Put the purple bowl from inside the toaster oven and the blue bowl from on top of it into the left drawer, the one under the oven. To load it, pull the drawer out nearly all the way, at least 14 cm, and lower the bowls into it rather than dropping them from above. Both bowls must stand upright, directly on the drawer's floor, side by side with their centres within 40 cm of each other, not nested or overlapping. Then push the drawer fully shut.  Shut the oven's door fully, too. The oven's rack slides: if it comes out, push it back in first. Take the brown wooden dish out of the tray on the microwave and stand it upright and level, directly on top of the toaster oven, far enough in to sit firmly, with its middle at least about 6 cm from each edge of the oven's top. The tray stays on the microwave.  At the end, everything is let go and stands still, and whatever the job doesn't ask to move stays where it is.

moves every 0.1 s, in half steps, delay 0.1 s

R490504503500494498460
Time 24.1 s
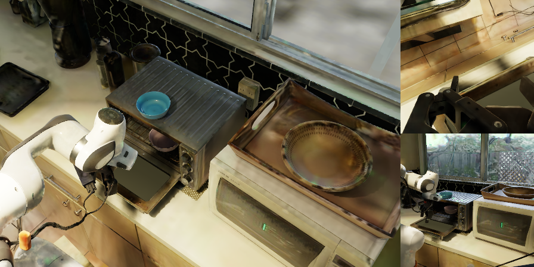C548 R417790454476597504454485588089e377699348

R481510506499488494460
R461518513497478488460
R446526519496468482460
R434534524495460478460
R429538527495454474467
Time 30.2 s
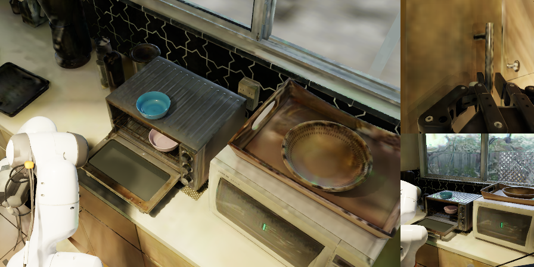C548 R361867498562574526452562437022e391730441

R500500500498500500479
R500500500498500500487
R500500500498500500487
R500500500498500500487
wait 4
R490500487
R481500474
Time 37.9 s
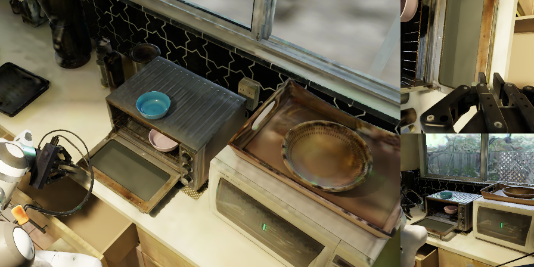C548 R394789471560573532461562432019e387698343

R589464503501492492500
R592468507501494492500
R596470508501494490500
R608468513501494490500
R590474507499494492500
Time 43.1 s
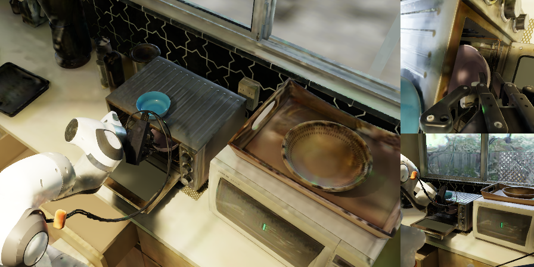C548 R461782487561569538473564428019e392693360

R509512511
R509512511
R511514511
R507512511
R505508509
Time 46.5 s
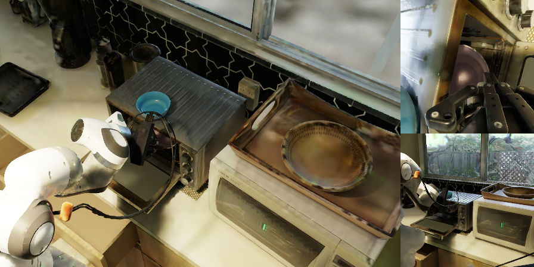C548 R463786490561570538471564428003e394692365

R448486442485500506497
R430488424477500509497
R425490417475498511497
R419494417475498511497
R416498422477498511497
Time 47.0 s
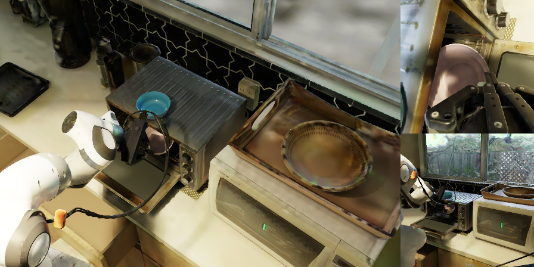C548 R455784482557577527467552421003e393693357

R414502424477498511497
R435502444485498506497
R432502456488498503497
R423504465490500503497
R409506467488500503497
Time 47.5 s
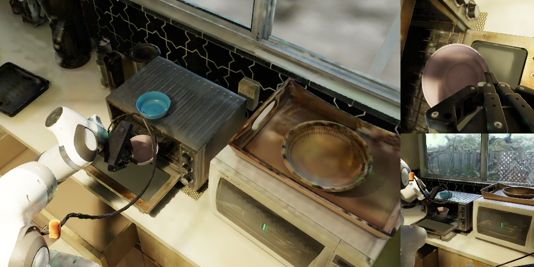C548 R441785472553583517465539415003e393696348

R428502475492500503497
R427500483
R426500489498502500497
R414500491
R431498493
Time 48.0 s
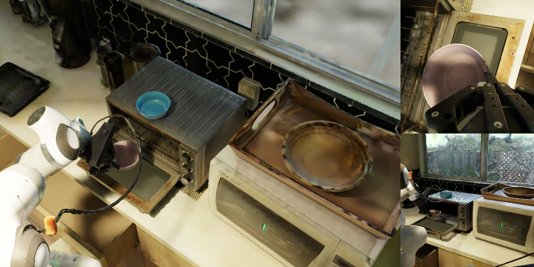C548 R428787469550586513466533412003e393696346

R429498497500506498497
R425500497500506500497
R413502499500506500497
R432502502
R428502503500506498497
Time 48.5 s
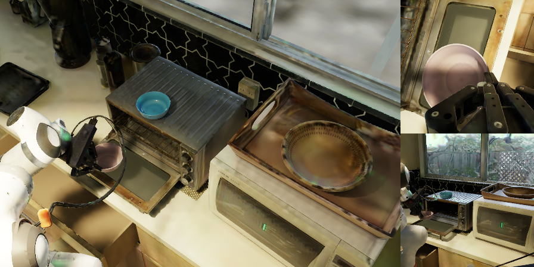C548 R411788468549586512467531411003e393696346

R424504501498506500497
R412504503498506500497
R430502503498506500497
R428502503500508498497
R424504503498508498497
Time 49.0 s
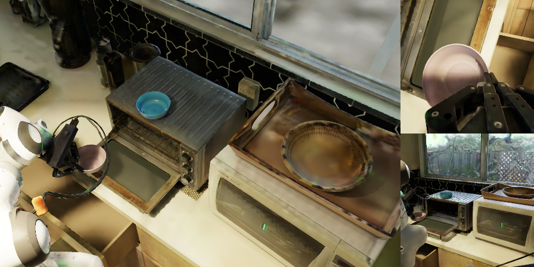C548 R397789468548587510467529410003e393695350

R414504503498508498497
R430504505500506500497
R428508505500506500497
R426512505498508500497
R416516504498508500497
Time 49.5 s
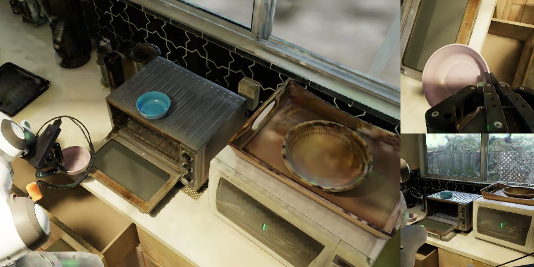C548 R383790468548588508467527410003e392694356

R432512504498508498497
R434526506498506498497
R434536506498508498497
R426548507498508500497
R442538507498508500497
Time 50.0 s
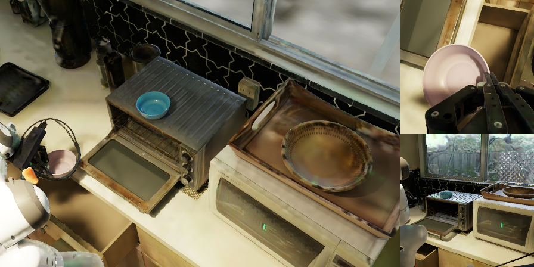C548 R371794468547588506466524409003e391692364

R449550510498506500497
R455560514500506500497
R456574516500506498497
R466560518
R472562522
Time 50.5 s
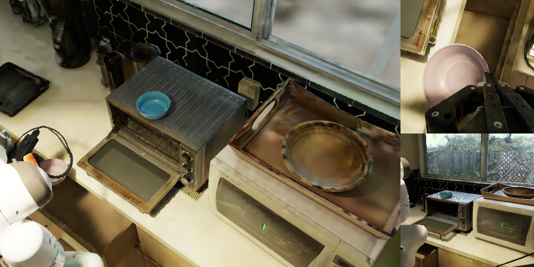C548 R360806467546589500464519408003e389692377

R479558525506502499497
R483556524506502499497
R487550522506502497497
R489542522508502497497
R491534521508502497497
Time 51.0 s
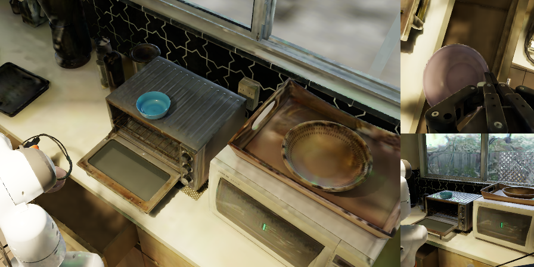C548 R356817468545589498464516408003e389694388

R491526521508502497497
R492522519510502497497
R494520519510500499497
R494520519510500499497
R496518517510500497497
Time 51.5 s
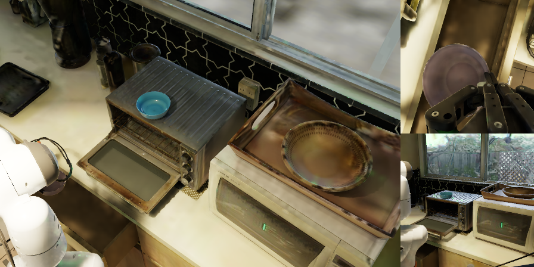C548 R355822469545589497463515408003e389695394

R498516516510502497497
R498510516510502497497
R498504516510500497497
R498502516510500499497
R500500516510500499497
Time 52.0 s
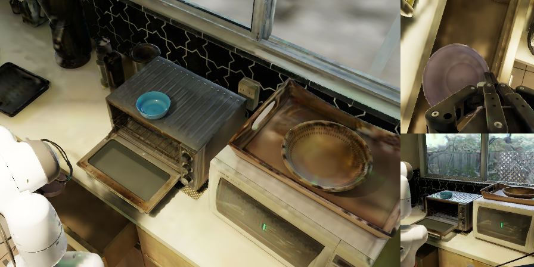C548 R355824469545589496463515408003e389696396

R500500514510500497497
R502498514510500497497
R502498514510500497497
R502498514510500497497
R502498514510500497497
R502498514510500497497
R499500510508502497497
R499500506
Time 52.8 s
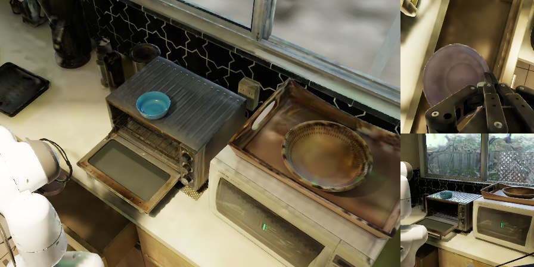C548 R355824470546589499464517408003e389696396

hold
hold
hold
hold
R500526502
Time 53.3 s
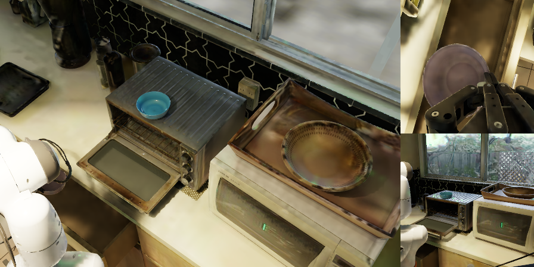C548 R354824471546589500463519409003e388696397

R500548500
R502574502
R506592503502500500497
R522592517504500500497
R534586532508500497497
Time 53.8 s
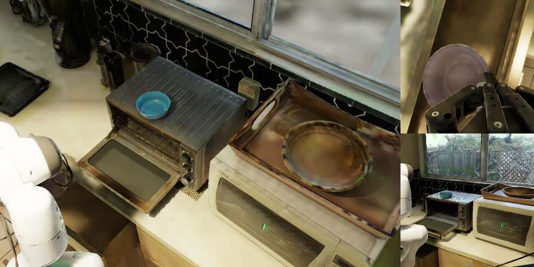C548 R354833472547588502464521409003e388699404

R546570547512502497497
R551556556513502494497
R548548559515502494497
R544548561515500494497
R534556550514500496497
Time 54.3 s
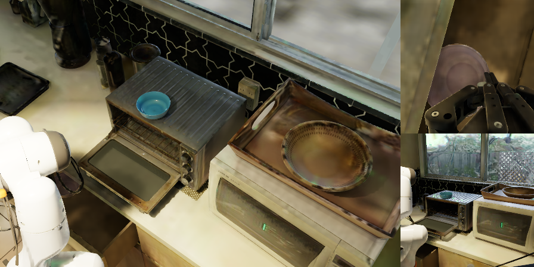C548 R363845481550586509464530411003e389704415

R527566539512500497497
R517574526508500497497
R512578519506500497497
R508578515
R508574517
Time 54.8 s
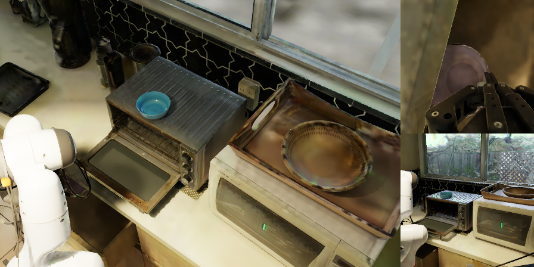C548 R368857487551584515465536414003e390711424

R508552513
R508544515
R510538515
R510534515
R509528511
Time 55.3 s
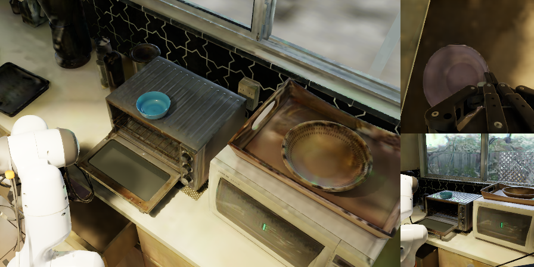C548 R369866489552584515465537414003e389717431

R507524509
R507522509
R507520509
R507520509
R509520509
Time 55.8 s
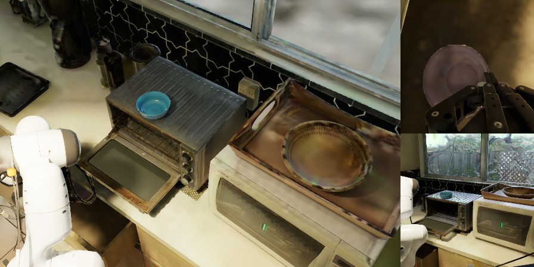C548 R369871491552584515465537414003e388720434

R509520507
R507514505
R506508503
R504502503
R504500503
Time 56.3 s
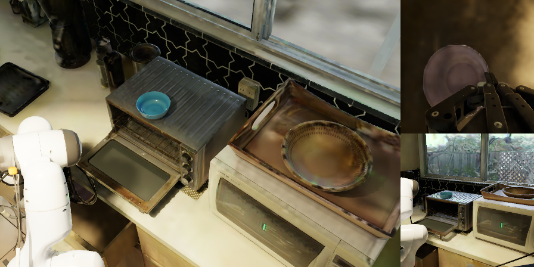C548 R370874491552584515465536414003e388723436

R506500503
R506500501
R506500501
R506500501
R506500501
R506500501
R504498500
hold
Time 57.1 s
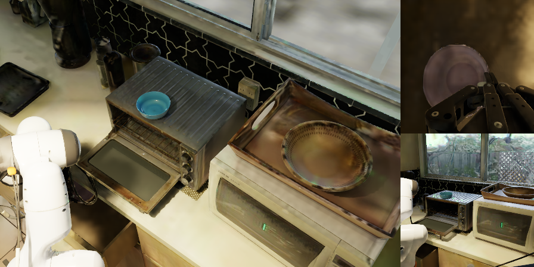C548 R370875492552584515465537414003e388723436

hold
hold
R502496500502500500516
R502496500502500500516
R502496498502500500515
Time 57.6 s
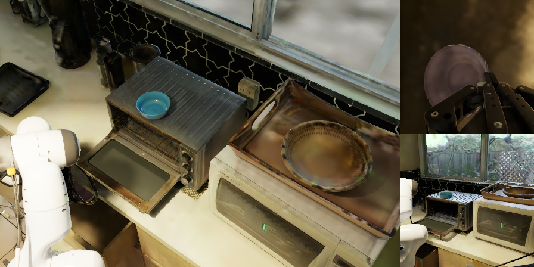C548 R371875492552584515465537414009e387723435

R500496498500500500505
R502496498
R502496498
R502496498
R502496498
R502496498
R502496498
R502496498
R499478494504500498500
R497460492508500497500
R494442487509500495500
R494430483511500495500
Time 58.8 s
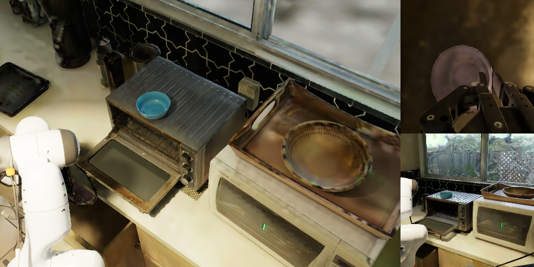C548 R370873493552584517466539414019e387721434

R495424478511502493500
R497420474509502493500
R501416472505502493500
R502412471503504494500
R502400471499504494500
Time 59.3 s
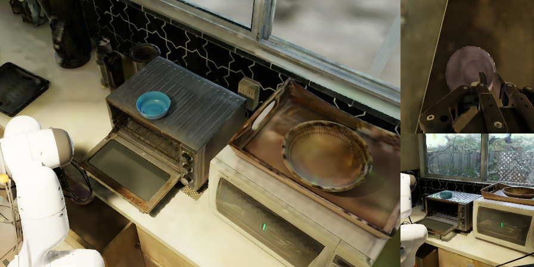C548 R368861492553582523467545417019e386713426

R502390471497502494500
R500370468496502497500
R502356466494500497500
R503342461494500497500
R507336461492500497500
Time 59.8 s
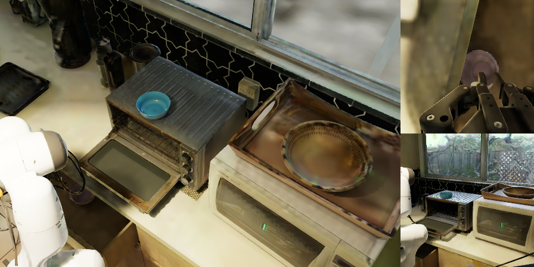C548 R365841490553582523465546418019e388703412

R521336461491500495500
R532338466492500497500
R551346470492500497500
R563352474492500497500
R576360478490500497500
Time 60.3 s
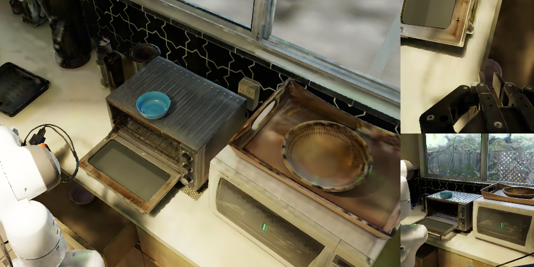C548 R367810488553582522465544417019e390694389

R585366483490500499500
R591372487490500499500
R594376490490500501500
R594378492490500501500
R592380497488500501500
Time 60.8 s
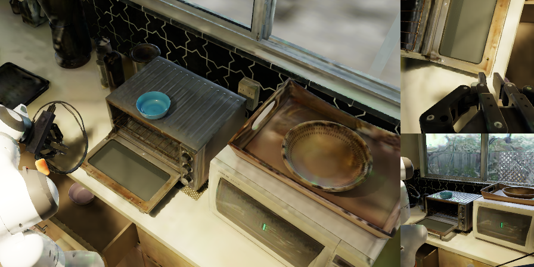C548 R383785488553582521465544417019e394692371

R595384500488498501500
R597390504488498501500
R604400509486500504500
R608408513486500504500
R598426514486500504500
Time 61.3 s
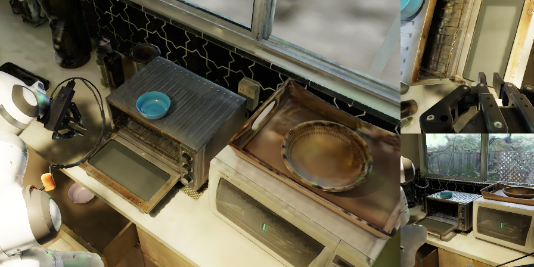C548 R401764490553582520466543416019e396692362

R589442515488500503500
R578454514488500503500
R552472510488500503500
R554476511488500501500
R561480517488500501500
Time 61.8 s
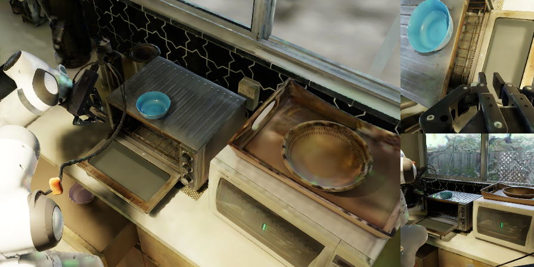C548 R420751493552583518465541416019e398692361

R575478523488500503500
R561484521488500503500
R562488525488500501500
R556492525490498501500
R554494526490498501500
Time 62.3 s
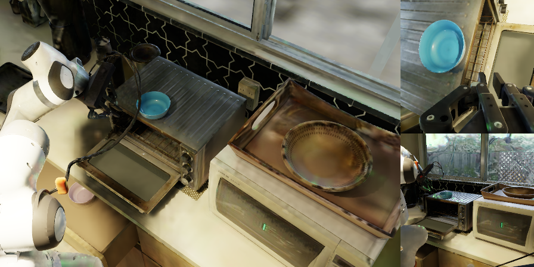C548 R432747495552584516464539415019e399692364

R552494526492498501500
R544494527492498501500
R535496526494498501500
R527498525494496501500
R523500523494496501500
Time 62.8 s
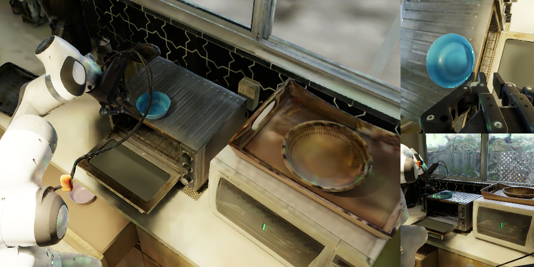C548 R441745497552584514464537414019e400692367

R523502521494496501500
R523502521494498501500
R523502521
R519502522
R515502520
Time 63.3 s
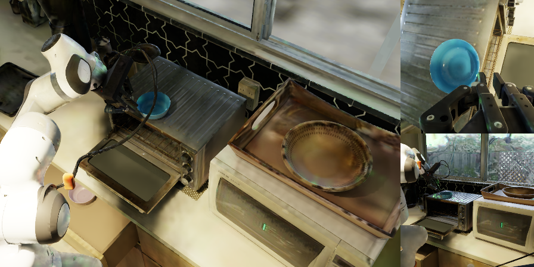C548 R444745497552584514464536414019e400692368

R508504519
R506504517
R504504516
R504504516
R504504516
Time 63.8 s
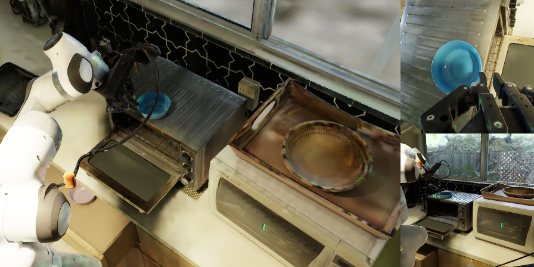C548 R445744498552585514464536414019e400692369

R504504514
R501504510
R497502506
R494500501
R494500497
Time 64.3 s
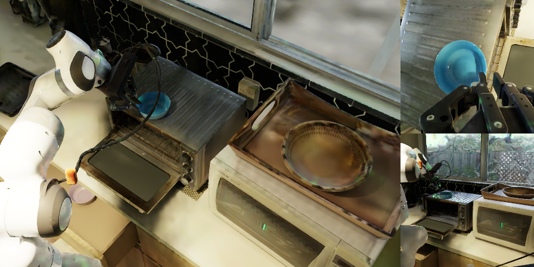C548 R447745501552585513465535413019e401692372

R493500495
R495500493
R493500493
R493500493
R493500493
R493500493
R495500493
R495500493
R497498492
R497498492
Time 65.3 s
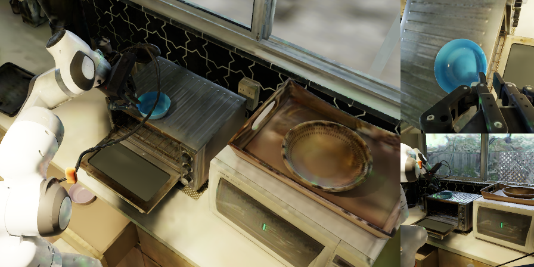C548 R446745501551585513465534413019e400692373

R505514495500500502513
R516528498500500502513
R522542501500500500511
R525550503
R525550503
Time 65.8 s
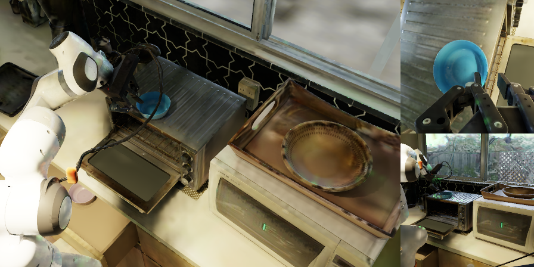C548 R448748501551585512464534413032e401692373

R522542501
R516528498
R514522496
R512518497
R514520496
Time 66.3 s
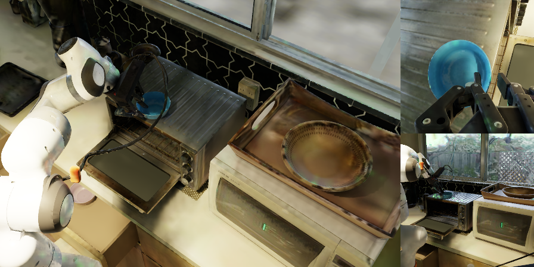C548 R451754502550586512464533413032e401692375

R516522496
R516524496
R514520496
R512514497
R509508495
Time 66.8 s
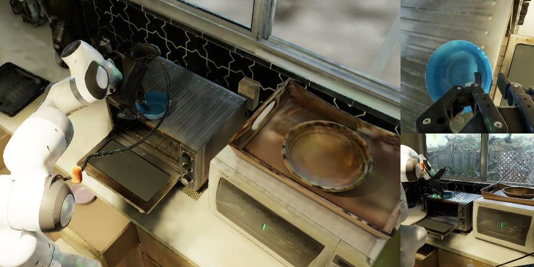C548 R452757503550586512464533413032e401692376

R507504495
R507504495
R507504495
R507504495
R507504495
R505504493
R501502494
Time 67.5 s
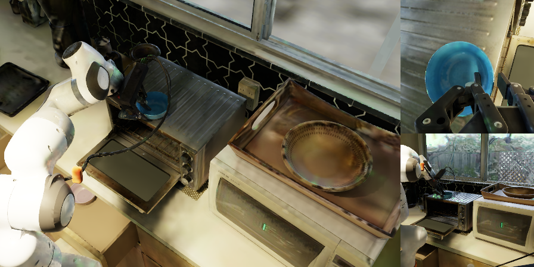C548 R453757503551585512465533413032e402692376

R497500494
R495498495
R495496495
R495496495
R495496495502502500468
R495496495502502500468
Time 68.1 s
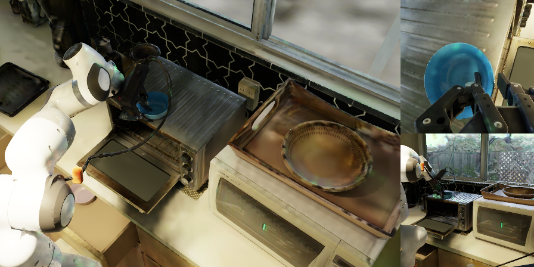C548 R454758503551585512465533412031e402692376

R495496495502502500471
R495496495502502500481
R495496495502502500491
R495496495
R497496494
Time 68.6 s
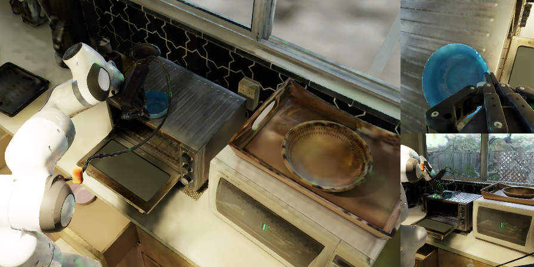C548 R454758503551585512465534413004e402692376

R498498496
hold
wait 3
R489478493
R478456487
R451452480
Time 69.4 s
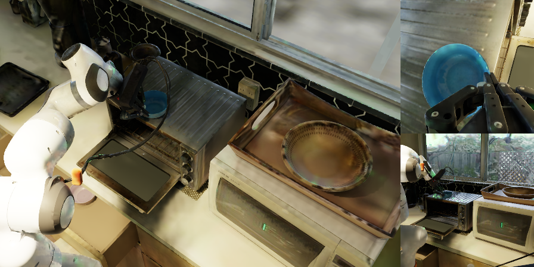C548 R453757502551585513465535413004e401692374

R428454475
R412464475
R404482476496500502496
R400498476495500505496
R398512476493502507496
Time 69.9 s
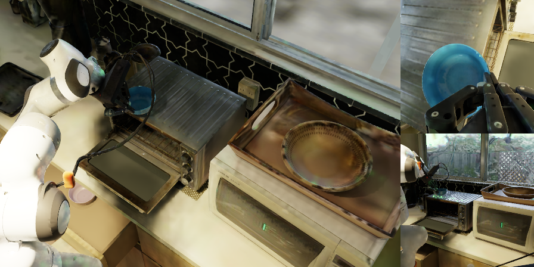C548 R440749499552584514466536413004e400692369

R421514480495502507496
R421518480495502507496
R417518480495502507496
R405520478495502507496
R421516480495502505496
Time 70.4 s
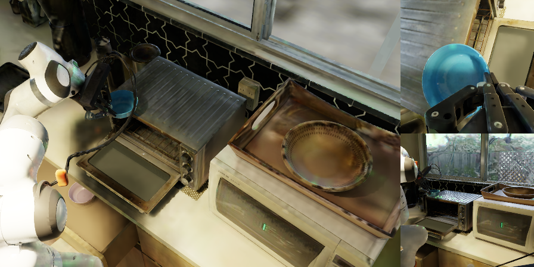C548 R425752496552585513466534412004e398692368

R417520480495502505496
R415524480495502507496
R407528481493502507496
R423524483493502507496
R422528488493502505496
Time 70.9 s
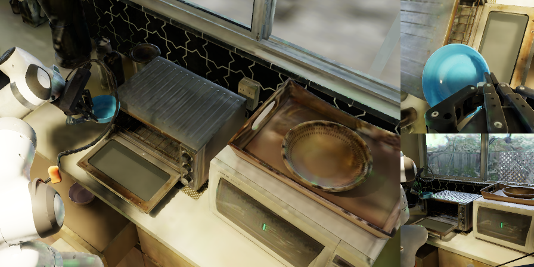C548 R411755494551585512466533412004e397692367

R416534490493504505496
R406540494493504505496
R421536496493504507496
R421538498491502507496
R419540498491504507496
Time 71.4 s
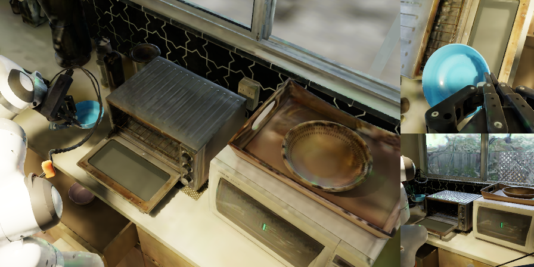C548 R397760492551585512466533412004e396692369

R409544499491504507496
R423536499491504505496
R420538502491502505496
R416538504491504505496
R406542504491504507496
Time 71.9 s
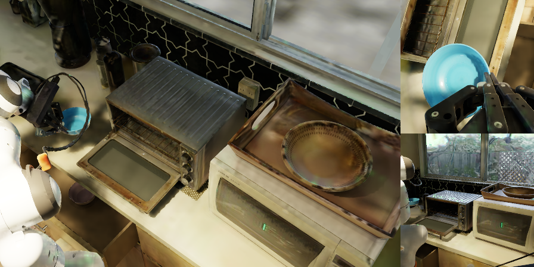C548 R385767492551585511466532411004e394692374

R420536504491504507496
R418538504491504507496
R416538504489504505496
R406542504489504505496
R420536504489504505496
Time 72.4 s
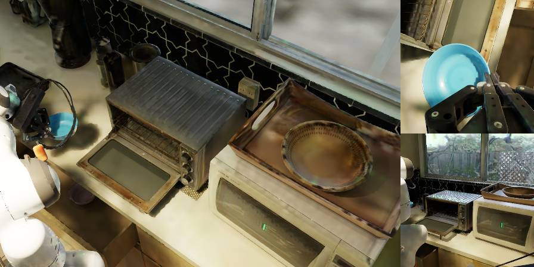C548 R371774492550586510466531411004e392692380

R418538504489504505496
R416540504491504505496
R408542505491504505496
R424534503491504505496
R422536506490502503496
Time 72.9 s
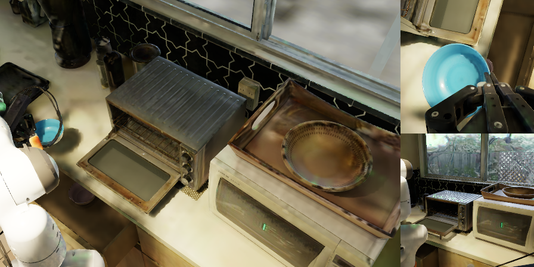C548 R357781492549587509465528411004e390694389

R420540508490502503496
R412544507490502501496
R428536507492504501496
R431544509492504501496
R431552511492502501496
